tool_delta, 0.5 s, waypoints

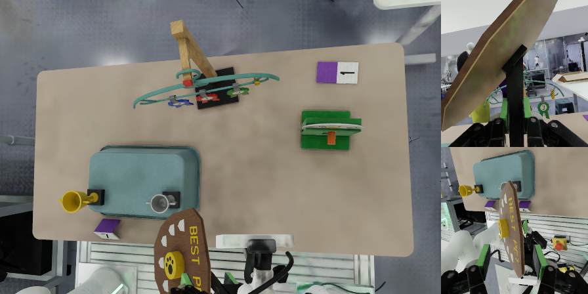R -99 409 -172, -52 85 10, 84 53 -12, 62. L -176 581 -207, -5 -31 95, 99 11 8, 21. Camera 860, -19 98 6, 98 19 0

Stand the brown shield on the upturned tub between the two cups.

R497488509516505493499 L502481502504499495479
